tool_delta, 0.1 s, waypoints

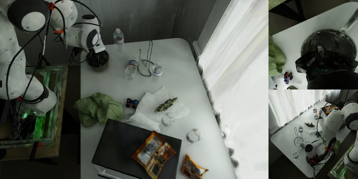R -235 971 687, -1 99 -17, 19 17 97, 25. Camera 1005, 0 89 46, 100 -1 0

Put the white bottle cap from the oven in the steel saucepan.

R500501500499500500514
